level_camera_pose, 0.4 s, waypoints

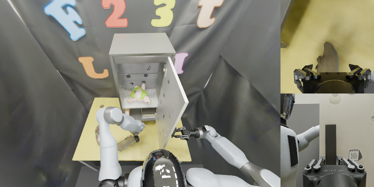R 226 768 320, -98 -17 -8, -8 0 100, 30. L -64 1143 439, -14 99 8, 55 15 -82, 102. Camera 1266, 0 74 67, 100 0 0
R556692330402483492492500600030 L484786360486599508555515418102

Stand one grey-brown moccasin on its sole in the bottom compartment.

R557692331402483493493500600000 L487797364481598506562517423102
